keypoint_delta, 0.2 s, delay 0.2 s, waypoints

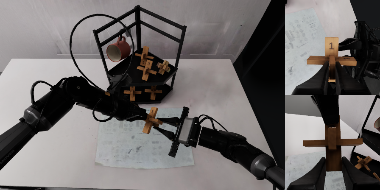R 52 502 226, -89 20 42, 37 -26 89, 24. L -6 450 234, 72 69 9, 65 -62 -44, 8. Camera 715, -1 82 57, 100 1 0

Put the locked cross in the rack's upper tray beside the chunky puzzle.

R499497501491504476504494515 L501501501494505501505495494
